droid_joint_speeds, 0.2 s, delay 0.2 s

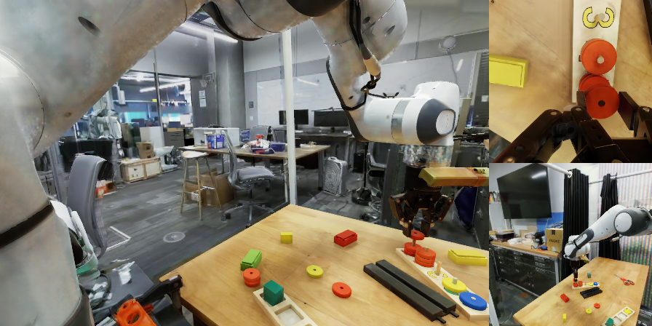R joints -16 49 6 -80 -5 128 -59, 711 -147 72, -1 0 -100, -75 66 1, 35. Camera 43 -293 366, 64 74 -20, 76 -65 -3

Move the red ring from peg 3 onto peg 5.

[0.00, 0.03, 0.00, 0.00, 0.00, 0.03, 0.00, 1.00]
